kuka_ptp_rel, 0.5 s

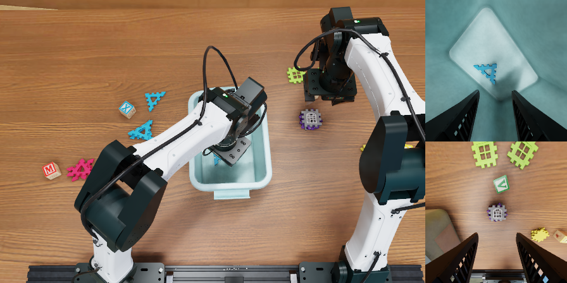R joints 5 121 104 -74 0 5, 401 -219 114, -3 0 -100, -2 -100 0, 59. L joints -40 112 82 -58 -2 -1, 287 14 80, 6 0 -100, -63 -77 -3, 51. Camera 13 33 896, 34 1 -94, 0 -100 -1

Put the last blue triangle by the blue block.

R: GRIP(59.4)
L: PTP_REL {A1 -1.80, A2 3.10, A3 -3.18, A4 5.13, A5 -3.97, A6 -30.36}
L: GRIP(51.1)
